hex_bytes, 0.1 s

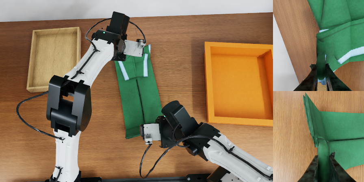R 45 805 172, -54 81 23, -7 -31 95, 12. L -81 802 503, 3 89 46, -8 46 -88, 12. Camera 903, -2 93 37, 100 2 0

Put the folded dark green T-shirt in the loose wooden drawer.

8068147F97E77F87E9FFF7FE79777C8598047F7FFF
